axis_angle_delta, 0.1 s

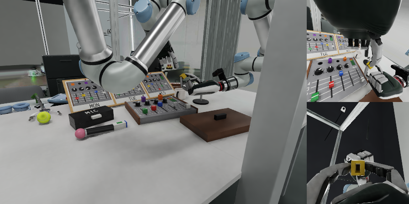R 339 -139 244, 69 36 62, 10 81 -58, 23, tips 25 109 203, 29 145 205, 11 102 144, -14 105 142, -31 108 141. L 346 -87 301, -36 -36 -86, 83 -54 -12, 46, tips -31 93 214, -33 151 214, -14 98 148, 10 103 143, 26 109 141. Camera -361 557 398, 78 -54 -31, -57 -82 0

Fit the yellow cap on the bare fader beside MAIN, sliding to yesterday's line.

right position: 0.0 0.0 0.0; rotation: 0.47 -0.51 -0.72 0.1; gripper: 0.0; thumb: 0.0 0.0 0.0; index: 0.0 0.0 0.0; middle: 0.0 0.0 0.0; ring: 0.0 0.0 0.0
left position: 0.3 -2.5 -1.6; rotation: -0.06 0.42 0.91 15.9; gripper: 5.1; thumb: 0.0 0.0 0.0; index: 0.0 -0.1 0.0
